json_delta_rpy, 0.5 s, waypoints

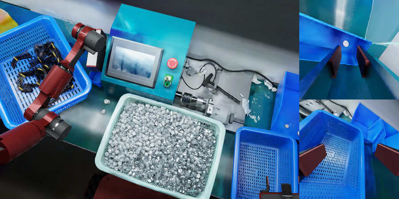R 394 -424 168, 79 -1 -61, 28 -88 37, 92. L 680 364 65, 22 -7 -97, 95 23 20, 28. Camera 173 -26 1096, 35 12 -93, 33 -94 0

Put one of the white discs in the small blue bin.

{"right": {"position": {"x": 0.2, "y": 0.0, "z": 0.2}}, "left": {"position": {"x": -45.0, "y": -5.7, "z": 74.6}, "rotation": {"roll": 5.7, "pitch": -3.1, "yaw": -3.3}}}
